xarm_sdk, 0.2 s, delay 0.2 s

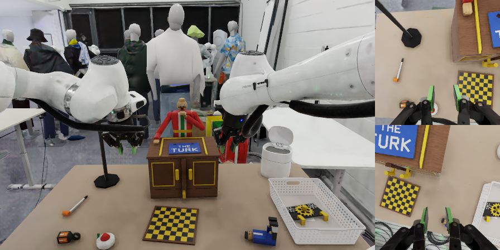R 459 -159 266, 26 11 -96, 26 -97 -4, 36. L 448 191 269, 41 2 -91, 4 -100 0, 36. Camera -309 -22 623, 94 0 -33, 0 -100 -1
right.set_servo_cartesian([458.9, -159.4, 266.5, -177.7, -16.4, 14.3])
right.set_gripper_position(369)
left.set_servo_cartesian([448.2, 191.4, 269.4, -180.0, -24.1, 2.4])
left.set_gripper_position(370)

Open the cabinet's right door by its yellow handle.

right.set_servo_cartesian([472.9, -68.5, 240.2, -178.9, -20.0, 6.1])
right.set_gripper_position(372)
left.set_servo_cartesian([448.8, 192.0, 269.4, -180.0, -24.1, 2.4])
left.set_gripper_position(369)
